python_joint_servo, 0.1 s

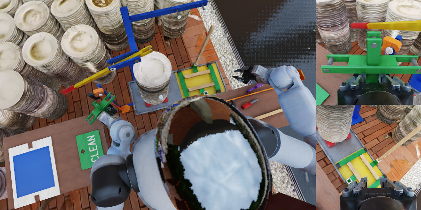R joints -117 36 75 112 7 -18 -49, 318 -478 540, 49 16 -86, 74 -60 31, 29. L joints 90 -71 -17 -139 -56 29 -75, 319 286 543, 59 35 -73, 56 -83 5, 28. Camera 50 58 1474, 22 -6 -97, -28 -96 0
right.servo_j([-2.044, 0.636, 1.311, 1.947, 0.114, -0.308, -0.858])
right.gripper.move(0.029)
left.servo_j([1.575, -1.245, -0.292, -2.421, -0.970, 0.514, -1.306])
left.gripper.move(0.028)

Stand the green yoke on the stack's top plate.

right.servo_j([-2.099, 0.621, 1.369, 1.977, 0.074, -0.300, -0.910])
right.gripper.move(0.027)
left.servo_j([1.525, -1.220, -0.240, -2.422, -0.979, 0.535, -1.309])
left.gripper.move(0.000)
